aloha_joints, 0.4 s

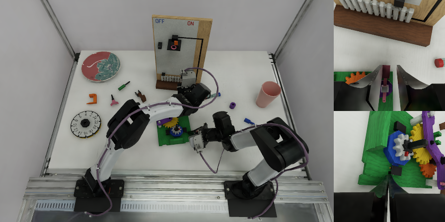R joints 27 93 21 29 -44 -79, 245 -75 27, 14 86 -49, 75 23 62, 2. L joints -52 128 96 -15 -48 -39, 420 -50 75, 86 10 -51, 12 -99 1, 25. Camera -169 18 962, 49 2 -87, 1 -100 -1
[-0.910, 2.241, 1.668, -0.265, -0.834, -0.684, 0.28, 0.477, 1.630, 0.370, 0.512, -0.766, -1.387, 0.03]

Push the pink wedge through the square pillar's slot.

[-1.000, 2.111, 1.645, -0.485, -0.883, -0.798, 0.35, 0.480, 1.652, 0.359, 0.436, -0.724, -1.374, 0.03]
